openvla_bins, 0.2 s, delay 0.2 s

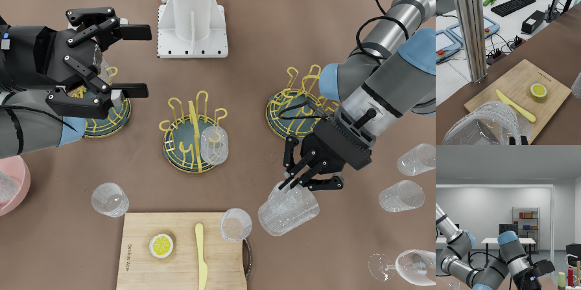R -83 -105 343, 100 -2 8, 5 91 -40, 88. L 132 79 536, -55 68 49, -70 -69 18, 9. Camera 815, 7 -41 -91

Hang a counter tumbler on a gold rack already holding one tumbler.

128 128 128 128 128 128 255 112 104 106 112 113 152 0
